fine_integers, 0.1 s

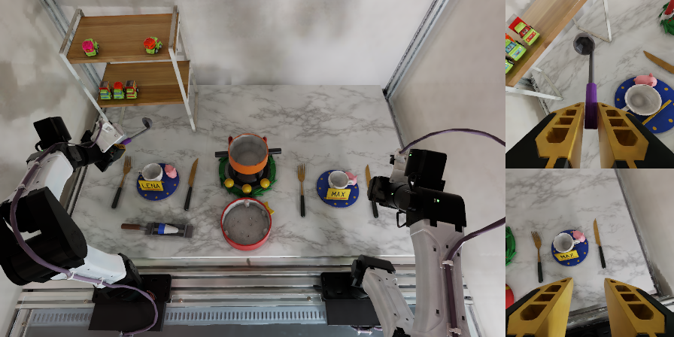R 203 -355 198, 53 -13 -84, -23 -97 0, 37. L 377 377 154, 69 -34 -64, -64 -69 -34, 13. Camera -109 -6 850, 50 -1 -86, -1 -100 1
20319,-35477,19807,29250,-3462,8738,3737,37715,37665,15428,-25553,12421,-13393,1347

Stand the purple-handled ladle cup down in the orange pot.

20311,-35475,19792,29247,-3461,8739,3840,33630,31138,18817,-24447,16388,-10103,730
